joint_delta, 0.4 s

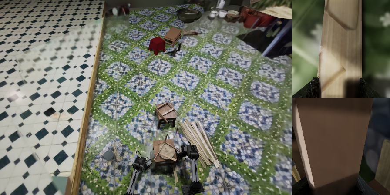R joints -9 159 81 -32 -48 -16, 328 -232 103, -11 77 -63, -9 -64 -76, 35. L joints -27 169 67 43 20 31, 337 69 14, 28 -54 -80, -89 -45 0, 43. Camera -8 147 1897, 59 -9 -81, -14 -99 0

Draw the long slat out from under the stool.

R499500501477429498465 L532448407520509550457
